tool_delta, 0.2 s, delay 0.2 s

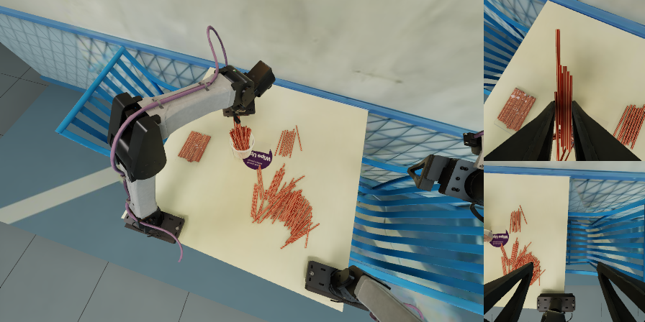R 421 381 118, 14 89 44, 96 -1 -29, 90. L -22 539 424, -14 84 52, 99 7 15, 22. Camera 699, 0 93 38, 100 0 0

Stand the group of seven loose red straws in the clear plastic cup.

R500500500 L497505465498550492497
